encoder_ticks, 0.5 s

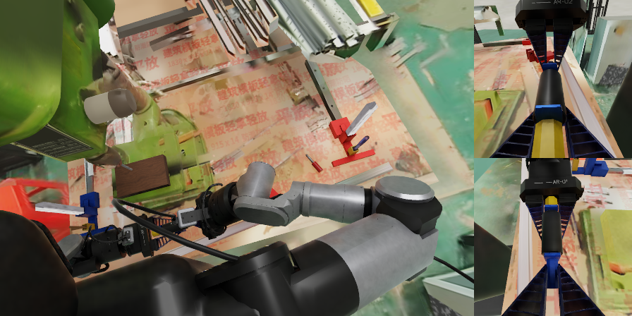R joints -10 -65 47 -133 115 -40 49, 175 -59 106, 4 74 -68, 100 -4 1, 16. L joints -12 45 -52 -86 -39 -49 39, 177 5 75, -4 -98 -18, -100 4 -2, 33. Camera 74 -247 843, 31 1 -95, -31 -94 -11
1936,1305,2577,540,3352,1595,2607,16,1914,2563,1453,1067,1599,1493,2496,33

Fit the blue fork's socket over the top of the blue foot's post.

1935,1305,2577,539,3352,1595,2607,46,1914,2563,1453,1069,1599,1493,2497,0
